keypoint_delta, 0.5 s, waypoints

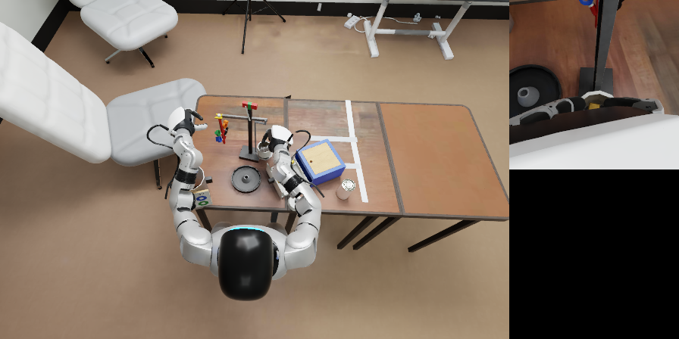R 35 961 652, -65 74 18, 24 -3 97, 20, tips -19 118 168, -20 150 172, -20 111 95, -39 113 88, -57 125 83. L -192 839 675, 62 64 45, -55 -5 83, 22, tips 5 118 169, 5 152 171, 13 112 98, 34 115 95, 53 125 92. Camera 1067, 0 87 49, 100 0 0

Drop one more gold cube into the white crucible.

R519490492496499490501500506i500499500l500500500 L500500500498500504503501496i500499500
